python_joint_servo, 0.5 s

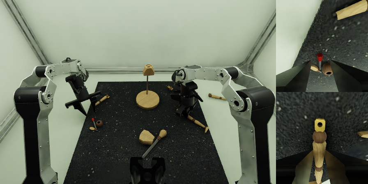R joints 17 127 92 -66 7 -32, 361 -210 15, -15 -18 -97, 75 -66 0, 20. L joints 3 132 104 -84 13 -23, 351 269 40, -37 -24 -90, 48 -88 3, 36. Camera -44 9 591, 70 4 -71, 3 -100 -3
right.servo_j([0.291, 2.208, 1.614, -1.150, 0.128, -0.550])
right.gripper.move(0.020)
left.servo_j([0.056, 2.312, 1.809, -1.460, 0.221, -0.410])
left.gripper.move(0.036)

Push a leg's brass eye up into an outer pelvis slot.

right.gripper.move(0.010)
left.servo_j([0.038, 2.330, 1.764, -1.417, 0.212, -0.435])
left.gripper.move(0.035)
